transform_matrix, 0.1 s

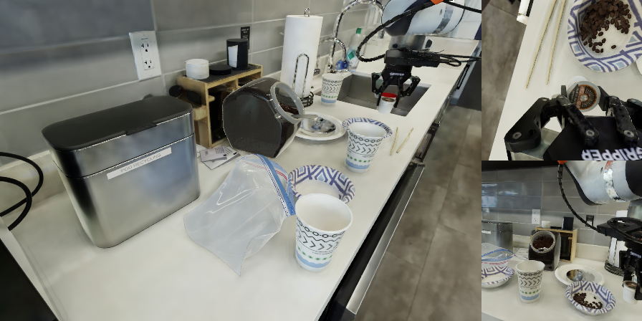R 627 -261 92, 0 -1 -100, 71 71 0, 50. Camera 84 562 408, 75 -38 -54, -45 -89 1
matrix: -0.708 0.707 0.000 0.627 0.707 0.708 -0.006 -0.261 -0.004 -0.004 -1.000 0.092; gripper: 0.050

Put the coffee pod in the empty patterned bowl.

matrix: -0.713 0.701 0.001 0.605 0.701 0.713 -0.005 -0.214 -0.004 -0.002 -1.000 0.119; gripper: 0.010
